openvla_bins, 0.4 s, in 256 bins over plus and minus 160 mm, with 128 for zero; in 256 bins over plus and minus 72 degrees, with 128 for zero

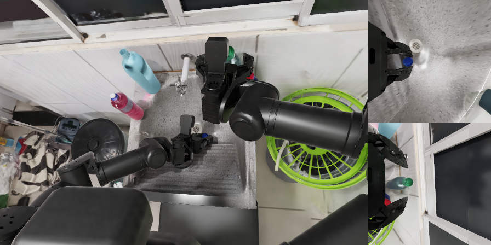R 128 -210 742, 24 -67 70, 96 9 -25, 95. L 98 61 1117, 48 -18 86, 87 16 -46, 31. Camera 948, -22 -26 -94

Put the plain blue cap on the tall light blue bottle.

128 128 128 128 128 128 255 82 101 56 128 116 153 54
